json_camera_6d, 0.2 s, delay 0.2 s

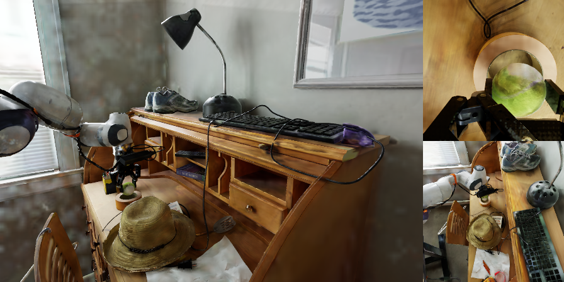R -383 217 1016, 4 97 22, -61 20 -77, 59. Camera 524, 0 -98 -22
{"arm": {"position": [-0.383, 0.217, 1.016], "rotation": [0.791, 0.109, -0.602, -0.611, 0.198, -0.766], "gripper": 0.059}}

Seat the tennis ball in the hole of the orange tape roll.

{"arm": {"position": [-0.382, 0.251, 1.022], "rotation": [0.792, 0.111, -0.600, -0.609, 0.205, -0.766], "gripper": 0.040}}
